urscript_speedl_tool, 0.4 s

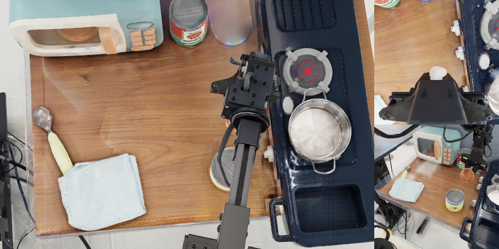R 82 893 228, -5 100 5, 99 6 -14, 18. Camera 992, 0 98 20, 100 0 0

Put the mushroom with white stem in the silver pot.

speedl(in_tool([-0.018, 0.144, -0.023, -0.06, -0.09, -0.39]), a=5)
rq_move(204)
